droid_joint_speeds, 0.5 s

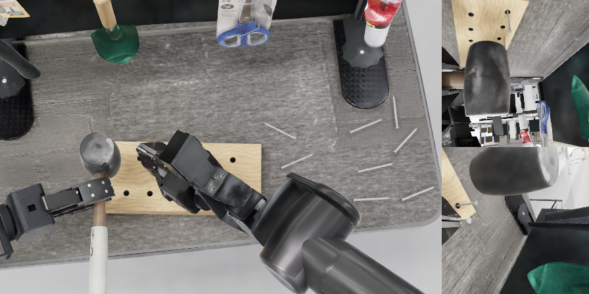R joints -21 -11 53 -70 -20 12 4, 482 80 71, 59 65 -48, 75 -67 2, 2. L joints -12 33 -12 -75 84 66 -21, 414 146 142, 29 -90 -33, -1 -34 94, 21. Camera 162 7 1112, 29 -3 -96, -11 -99 0

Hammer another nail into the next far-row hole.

[0.00, 0.01, -0.01, 0.02, 0.00, -0.02, 0.02, 1.00, 0.00, 0.00, 0.00, 0.00, 0.00, 0.00, 0.00, 1.00]
